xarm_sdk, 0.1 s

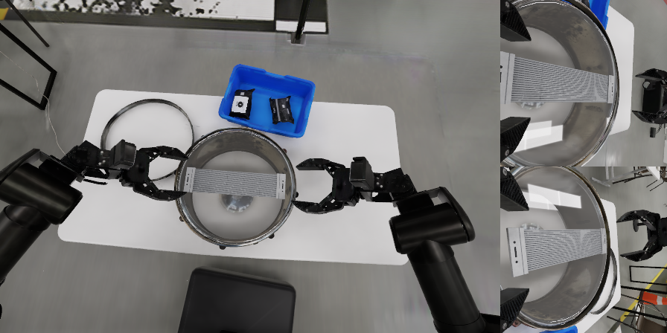R 461 -79 228, 0 85 -52, 100 0 0, 88. L 431 203 224, 17 -76 -62, -98 -21 -2, 89. Camera 304 7 861, 28 5 -96, 19 -98 0
right.set_servo_cartesian([460.6, -79.0, 227.8, 180.0, -58.4, 90.0])
right.set_gripper_position(725)
left.set_servo_cartesian([430.6, 203.3, 223.5, -178.4, -51.3, -79.4])
left.set_gripper_position(726)

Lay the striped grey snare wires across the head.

right.set_servo_cartesian([456.7, -107.2, 241.2, 180.7, -61.0, 84.1])
right.set_gripper_position(730)
left.set_servo_cartesian([418.5, 230.3, 235.4, -179.1, -56.9, -73.3])
